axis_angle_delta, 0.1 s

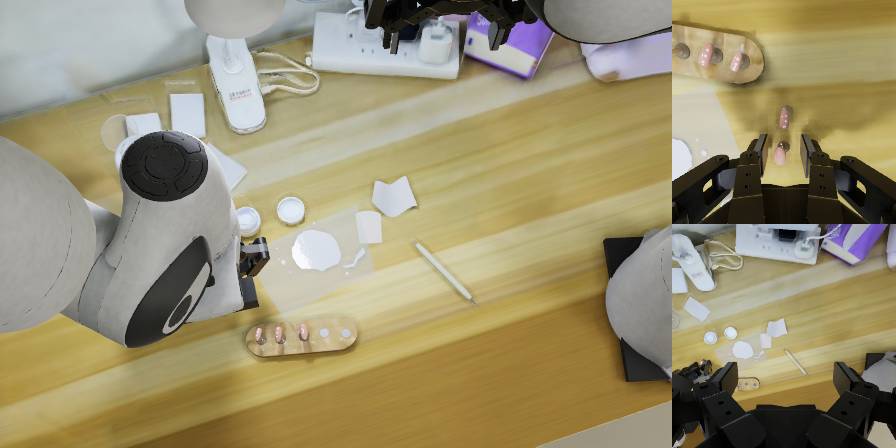R 268 -187 313, 0 2 -100, -35 -93 -2, 85. L 234 85 25, 0 0 -100, 18 98 0, 30. Camera -92 78 999, 32 -14 -94, -40 -92 0

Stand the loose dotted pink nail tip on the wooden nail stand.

right position: 0.0 0.0 0.0; rotation: 0.58 -0.15 -0.80 0.1
left position: -0.4 0.0 0.1; rotation: -0.71 -0.58 0.41 0.1; gripper: 3.0
